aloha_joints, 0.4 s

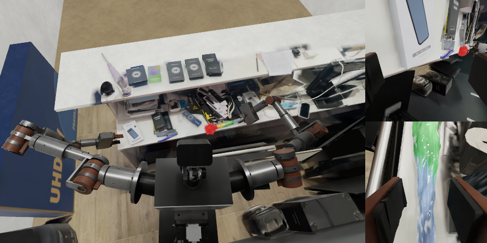R joints -63 35 62 -77 90 80 -94, 488 -408 50, -2 49 -87, 95 27 13, 37. L joints -62 12 150 -115 -47 -47 -80, 340 468 90, 32 -78 -54, 19 -50 84, 71. Camera -182 38 1325, 46 -1 -89, -3 -100 0
[-1.086, 0.207, 2.617, -2.007, -0.812, -0.827, -1.392, 0.99, -1.093, 0.604, 1.075, -1.352, 1.571, 1.391, -1.643, 0.51]

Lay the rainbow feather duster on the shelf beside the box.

[-1.086, 0.207, 2.617, -2.007, -0.812, -0.827, -1.392, 1.00, -1.102, 0.647, 1.061, -1.325, 1.540, 1.363, -1.656, 0.47]
